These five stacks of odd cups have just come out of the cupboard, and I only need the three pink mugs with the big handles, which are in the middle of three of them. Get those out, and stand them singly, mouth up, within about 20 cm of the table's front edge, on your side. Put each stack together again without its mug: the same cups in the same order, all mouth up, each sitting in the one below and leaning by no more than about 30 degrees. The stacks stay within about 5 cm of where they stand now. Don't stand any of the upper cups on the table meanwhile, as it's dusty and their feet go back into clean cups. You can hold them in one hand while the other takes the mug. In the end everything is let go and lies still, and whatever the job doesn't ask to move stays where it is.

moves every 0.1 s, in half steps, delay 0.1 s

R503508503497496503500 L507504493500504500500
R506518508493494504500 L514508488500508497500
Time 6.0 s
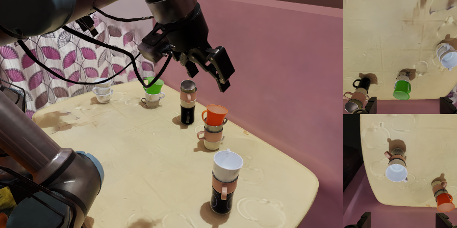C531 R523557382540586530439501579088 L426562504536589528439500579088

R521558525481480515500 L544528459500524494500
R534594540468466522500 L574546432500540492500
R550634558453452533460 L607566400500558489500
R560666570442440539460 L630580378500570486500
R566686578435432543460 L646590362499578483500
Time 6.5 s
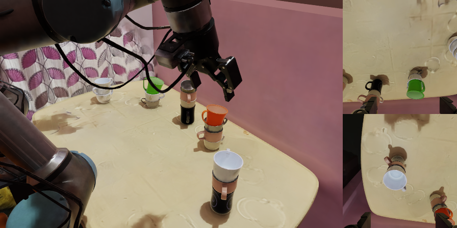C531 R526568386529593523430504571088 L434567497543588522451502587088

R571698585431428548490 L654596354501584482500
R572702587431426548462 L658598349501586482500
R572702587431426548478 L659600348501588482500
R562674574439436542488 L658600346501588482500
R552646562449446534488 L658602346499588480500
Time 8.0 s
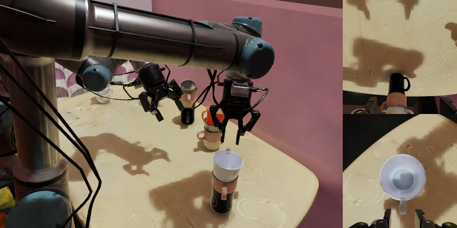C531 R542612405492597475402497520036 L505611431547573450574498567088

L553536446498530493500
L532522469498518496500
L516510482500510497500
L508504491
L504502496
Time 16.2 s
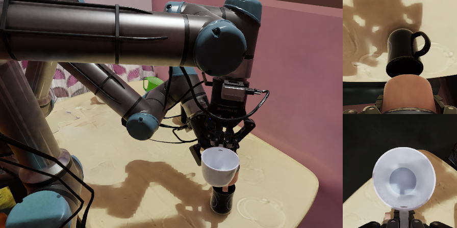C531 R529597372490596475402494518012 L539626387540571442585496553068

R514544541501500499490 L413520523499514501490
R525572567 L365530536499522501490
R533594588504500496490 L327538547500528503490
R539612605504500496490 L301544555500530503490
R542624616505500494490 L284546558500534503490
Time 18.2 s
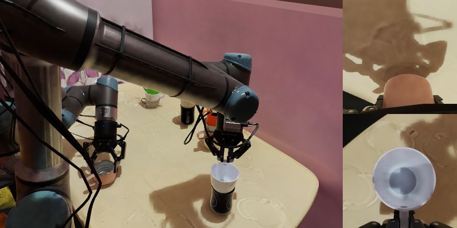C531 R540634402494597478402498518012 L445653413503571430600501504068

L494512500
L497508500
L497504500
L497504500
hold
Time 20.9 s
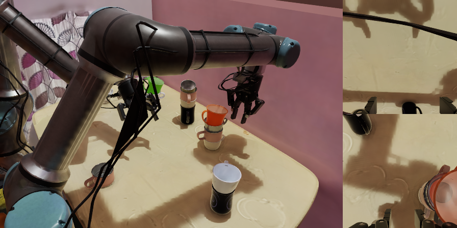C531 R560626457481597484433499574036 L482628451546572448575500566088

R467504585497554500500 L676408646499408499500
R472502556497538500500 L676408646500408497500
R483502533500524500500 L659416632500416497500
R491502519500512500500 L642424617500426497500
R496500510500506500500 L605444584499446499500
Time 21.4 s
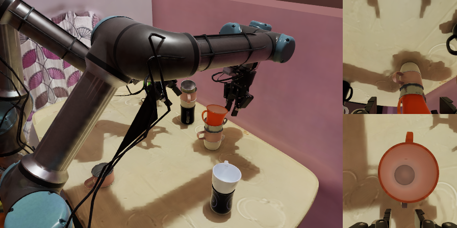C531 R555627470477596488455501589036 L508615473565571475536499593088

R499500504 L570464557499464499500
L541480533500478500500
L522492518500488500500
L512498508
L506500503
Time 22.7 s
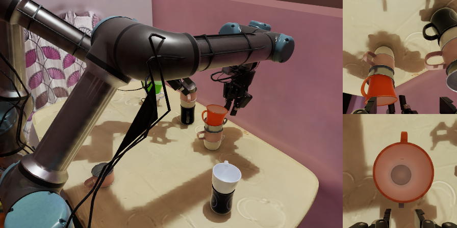C531 R555627470477597488456501590036 L519609481570571489516499599088

R481572488
R481570488
R485562489
R490542493
R494524495
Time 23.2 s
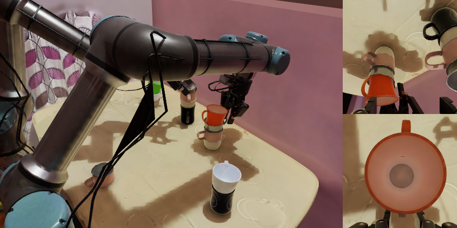C531 R553636469476596488457500590036 L519609481570571489517499599088

R497510497501502499464
R499504499501502499464
R499500499501502499464
hold
R501486499500500500478
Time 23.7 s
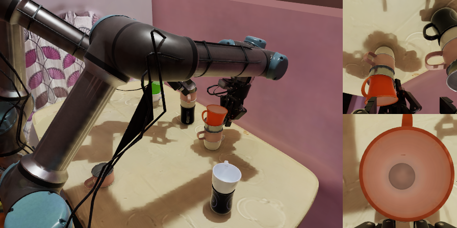C531 R552639469476596489457500590016 L519609481570571489517499599088

R501476499500500500491
R503460497500500500491 L503498497
R505446494500500500491 L507496493
R522450474 L520498475
R537458455 L535500459
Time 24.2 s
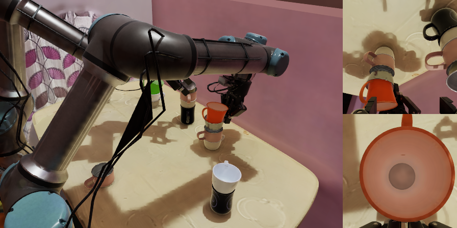C531 R552635468476597489458500591010 L519609481570571489517499599088

R563466422 L550530440497502500500
R583470397 L563560427
R588474388 L568604419
R588476388 L571640416
R568482410 L560642427
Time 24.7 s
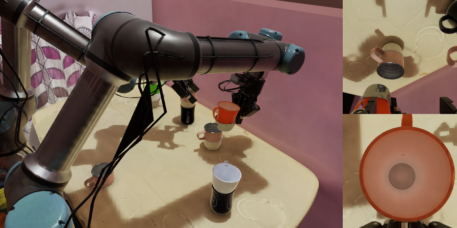C531 R562630457476597490458499591010 L527615473569571488517500599088

R549488433 L548636440
R530492459 L530598459
R518494478 L518564475
R508496488 L509538487
R505496494 L504520493
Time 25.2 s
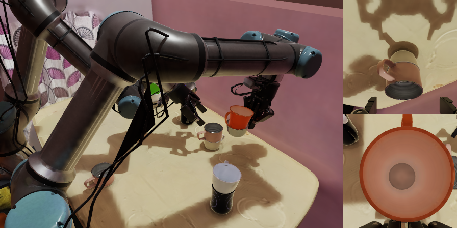C531 R569628448476597489458500591010 L533632465570571487517500598088

R503496497 L503512494
R503498497 L501506496
R501498499
hold
hold
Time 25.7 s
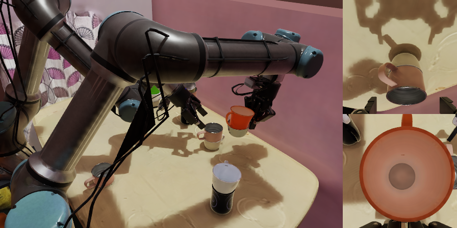C531 R569628447476596489458500591010 L534634464569571487517500598088

L500496503
L500496503
L500496503
L500496503
L501496501
L501496501
hold
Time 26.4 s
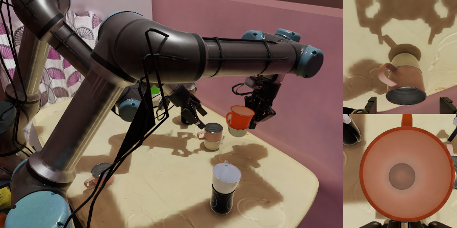C531 R569628447476597489458500591010 L534634464569571487517500598088

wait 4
L506508497
L513514495
L534534493
L552554488
L553556490
L548552490
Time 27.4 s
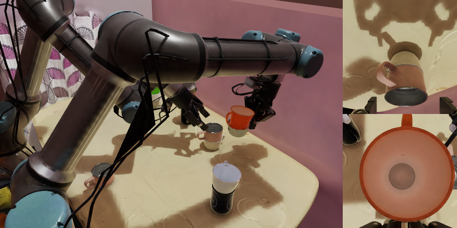C531 R569628447476597489458500591010 L537636463570571487518500598088

L534538493
L521524495
L511514497501498501460
L507510498501498501460
L504504498501498501460
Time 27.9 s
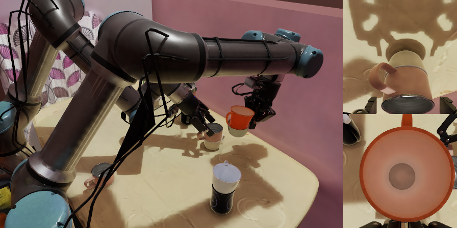C531 R569628447476597489458500591010 L542641463570571488517500598088

L501500499
L501478499500500500460
L499458499500500500460
L499450499500500500460
L499448499500500500460
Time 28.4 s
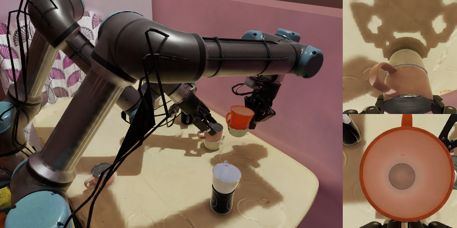C531 R569628447476597489458500591010 L542640462569571488517500599068

L499462499
L500476500
L500486500
L500492500
L500494500
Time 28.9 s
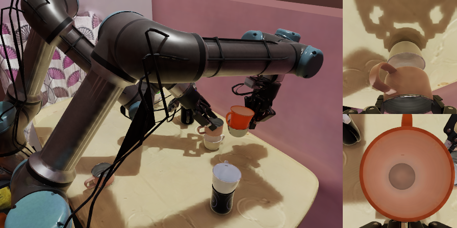C531 R569628447476597489458500591010 L542635462569571488517500599068

hold
hold
hold
hold
hold
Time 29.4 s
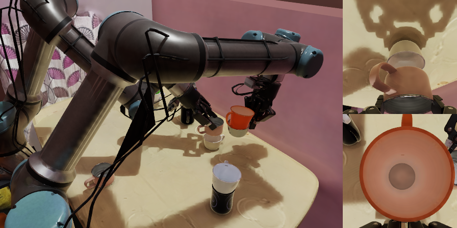C531 R569628447476596489458500591010 L542634462569571488517500599068

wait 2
R499502504 L493502499500502500490
R496504507 L486502498500504500490
R481514526501500496491 L446506496500514500490
R467526544503500491491 L409508492500522500490
R444544571507500487491 L358510490501534499490
R427554593508500483491 L320512487501542499490
R417558603509500481491 L290514484501548499490
R413560608509500481491 L273514482501552499490
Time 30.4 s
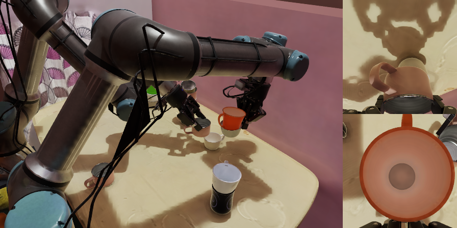C531 R563633455481598491457500591010 L527635461567571480529499596068

R427552590508500483491 L265516482501554501490
R440544573507500487491 L260516481501556501490
R461542548504500490491 L259516480501556501490
R475544529503500494491 L256516480500556500490
R488546516 L256516480500556500490
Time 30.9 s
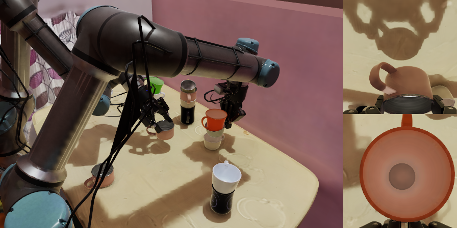C531 R553641467488599494457500590010 L492637459559572463555499583068

R493552507 L256516480500556500490
R497546503 L256516480500556500490
R499536501 L257516478500558500490
R500524500 L257516478500558500490
R500514500 L257516478500556500490
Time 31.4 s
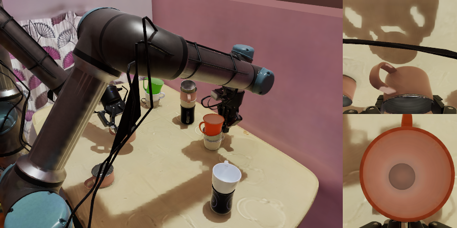C531 R552647469489599495457500590010 L456640456545573448577498564068

R500508500 L270520479500554500490
R500506500 L281524479499550499490
L327538483499540499490
L366550485499530499490
L413556490499520499490
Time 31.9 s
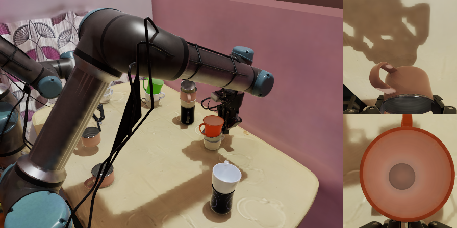C531 R552649469489599495457500590010 L423643454529573438591498541068

L449556493500512500490
L472544495500506500490
L486530498
L493518499
L496510499
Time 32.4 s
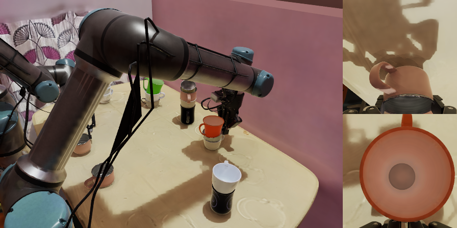C531 R552649469489599495457500590010 L415650453525573436594498535068

L497506500
L497504500
hold
hold
hold
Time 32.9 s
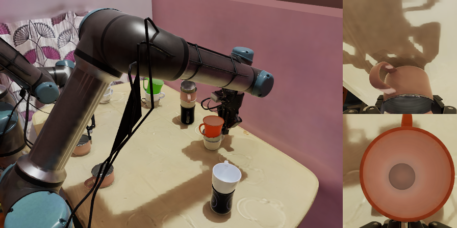C531 R552649469489599495457500590010 L414651453525573436594498535068

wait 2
R500500500500500500524 L500500500500500500520
R500500500500500500524 L500502500500500500520
R500498500500500500524 L500500500500500500520
R500496500500500500524 L499498501500500500520
R503470503500500500515 L494480519500500500519
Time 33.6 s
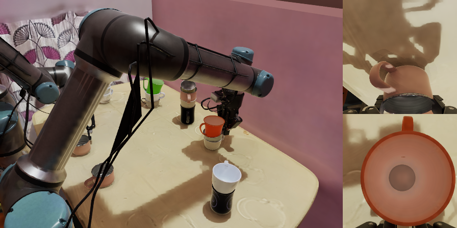C531 R552649469489599495457500590027 L414651453525573436594498535077

R506444505 L488462536
R508400527507490496500 L503438558501498501500
R507362548512480490500 L518422577503496500500
R496330584525462482500 L560412594504490501500
R484306614533446476500 L597406607509486503500
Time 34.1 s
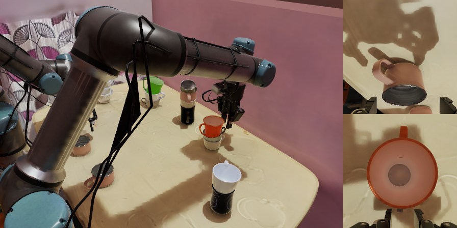C531 R553639471491600496454499589034 L414645459525573436594498535088

R460310627541432470540 L630402619510482504500
R439318632546424466540 L651400625511478505500
R411350622548420463540 L663398631511476505500
R387378608550418462540 L670396632511476505500
R358420587550416462539 L673396632511476505500
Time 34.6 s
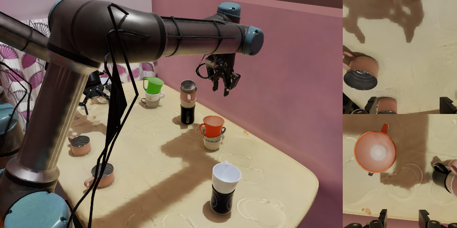C531 R547612489504599517426491567056 L433631477530577443590498544088

R337452569550416462523 L673396632511476505500
R336484549546424466513 L674396633511476505500
R343506531539434470513 L674396633511476505500
R380514517529452478500 L674396633513476504500
R417514507519468485500 L674396633513476504500
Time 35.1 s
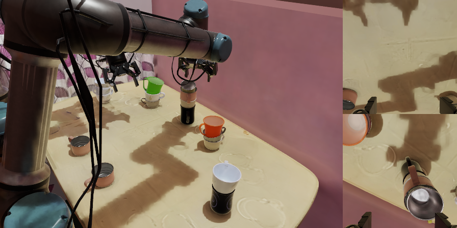C531 R524606500509590543405495530087 L459615497534581452584497555088

R451508503511482491500 L674396630513476504500
R475504501507490496500 L674398630511476505500
R486502500 L668400628511478505500
R494500500 L662404622511478505500
L632422599510482504500
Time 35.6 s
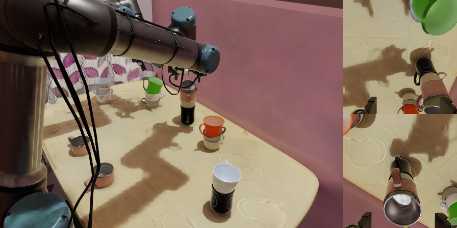C531 R517607500508587549402498520087 L485600517537584462576495564088

L603440577507486504500
L567462549506492503500
L539478528
L520488513
L511494505
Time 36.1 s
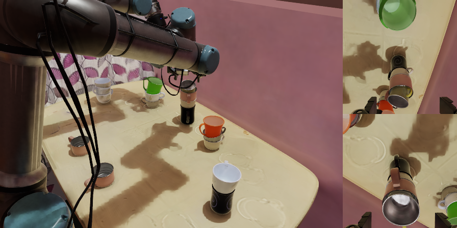C531 R516607501508586550402498519087 L499591528538586467572494569088

L506498503
hold
hold
hold
hold
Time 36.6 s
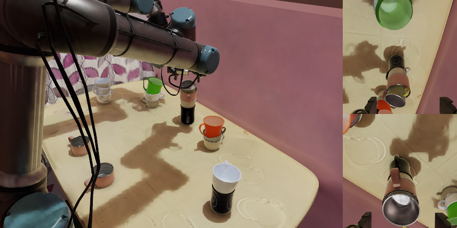C531 R516607500508586550402498519087 L500591529538587468572494569088

hold
R500510506499502499500
R502518510498502496500
R504542525497502494500
R505566538498502493500
R507566539
R505562535
R504544525
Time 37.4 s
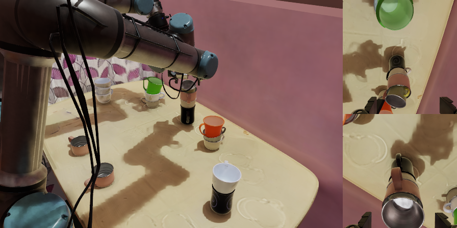C531 R517613504511587549402501521087 L500591528538587468572494569088

R502528516
R499516510500500500460
R500510506500500500460
R499506504500500500460
R500504503
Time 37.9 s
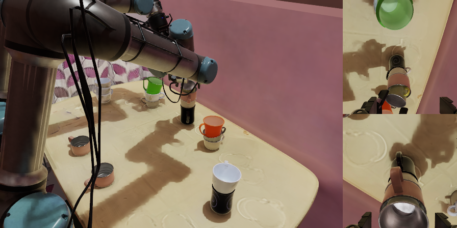C531 R518617506512586549402502521080 L500591528538587468572494569088

R499494501500500500460
R500484500500500500460
R499456499500500500460
R499428499500500500460
R501414499 L504504496
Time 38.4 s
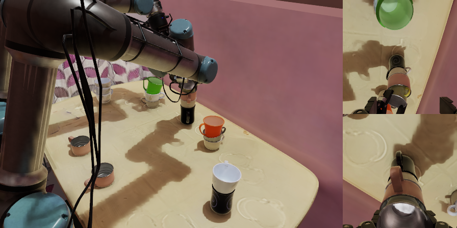C531 R518616507512587549402501521062 L500591528538587468572494569088

R503408497 L507510493
R526426486 L522536474
R547442479 L535564454
R587454463 L554596430497500503500
R617462451 L568622413
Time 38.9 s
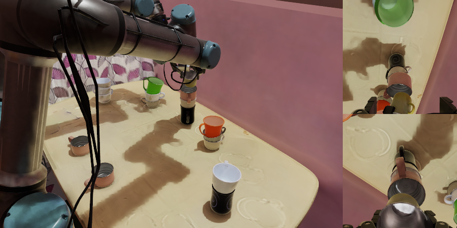C531 R520605506512587549402502521062 L502594526539587468572493569088

R631466445 L571628410
R635472443 L571628410
R609480454 L554602427
R582486465 L539576446
R552490477 L524550465
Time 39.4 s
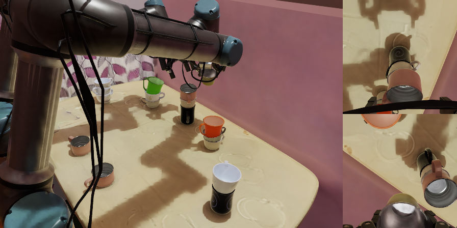C531 R538601499512586549402502521062 L512610514538587467572495569088

R529494486 L513530480
R514496491 L507518490
R507498496 L503512494
R503498497 L501508496
L500508497
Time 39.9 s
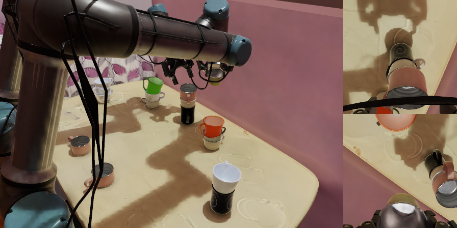C531 R543600497512586549402502521062 L515615511538587467572495569088

L499504499
hold
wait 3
L503506500503500497500
L507516498505500494500
L518538492508502491500
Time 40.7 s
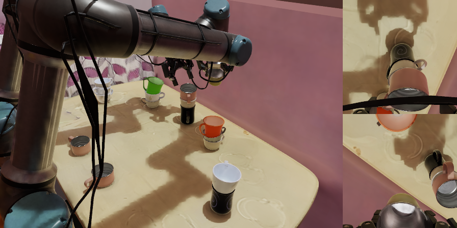C531 R543600497512586549402501521062 L514616510537587467572495569088

L528558485511502488500
L529560483508502491500
L526556484505502494500
L517538488
L510524493
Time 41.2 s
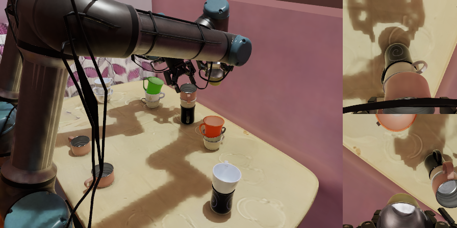C531 R543600497512586549402502521062 L518623509541586470572489568088

L507514496501500499460
L504508498501500499460
L504500498501500499460
L501496499
L501472499500500500460
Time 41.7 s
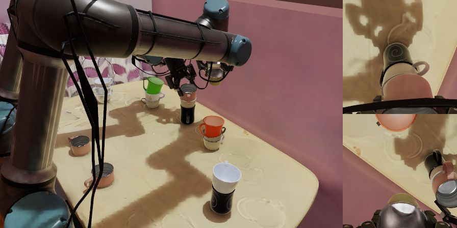C531 R543600497512586549402502521062 L519625508542586471572488568072

L500450500500500500460
L500440500500500500460
L501434501499500499460
L500450500
L500464500
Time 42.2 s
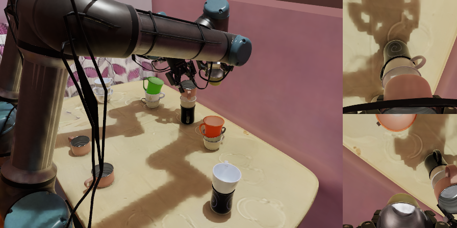C531 R543600497512586549402502521062 L519620508541586471573488568068

L500476500
L499484501
L500488503
L500490503
L500494503
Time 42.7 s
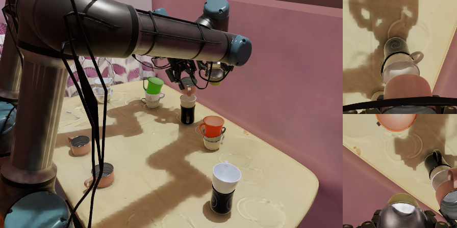C531 R543600497512586549402502521062 L519617508541586470572488568068

hold
hold
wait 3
R496502502 L493504499
R492504503497500500490 L486506498
R471518511493500502490 L447514492
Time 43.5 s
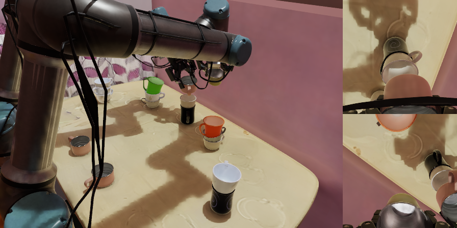C531 R543600497512586549402502521062 L519616508542586470572488568068

R451532520489500503490 L412520489497500500490
R420554532482500505490 L362530483494500500490
R397572543475500506490 L325538479493500499490
R381580548472500507490 L298544475492500500490
R374584552469500507490 L281548473490498499490
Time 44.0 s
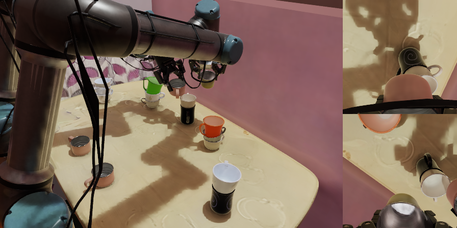C531 R535605500510590543402501521062 L504620506542585469572489568068

R390574545473500505490 L273552473490498499490
R408564537479500505490 L268552472490498499490
R439556525486500503490 L267552471490500499490
R461552515490500502490 L267552471490500499490
R479558508 L267552471490500499490
